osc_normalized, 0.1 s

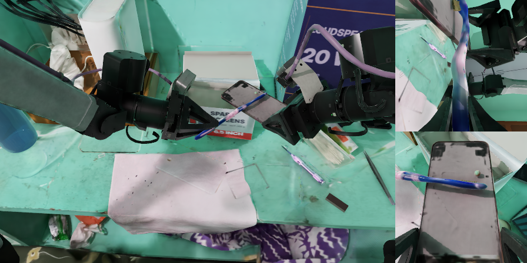R 294 -164 140, 50 53 -68, 73 -69 0, 77. L 263 -21 142, -5 -97 -25, -32 -22 92, 15. Camera -76 3 532, 64 0 -77, 0 -100 0

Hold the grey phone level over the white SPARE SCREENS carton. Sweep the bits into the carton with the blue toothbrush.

[0.000, 0.000, 0.000, 0.000, 0.000, 0.000, 0.19, -0.001, -0.002, -0.003, 0.000, 0.000, 0.000, 1.00]
